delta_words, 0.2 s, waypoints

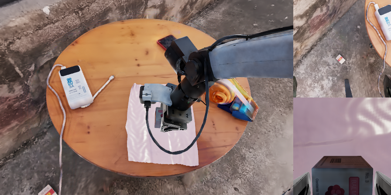R 72 502 295, -33 94 0, 4 1 100, 71. L -403 211 228, -3 88 47, 100 0 7, 98. Camera 529, 4 81 59, 100 -5 0

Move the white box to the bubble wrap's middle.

R right 4 up 19 tipaway 0 open 27 L right 0
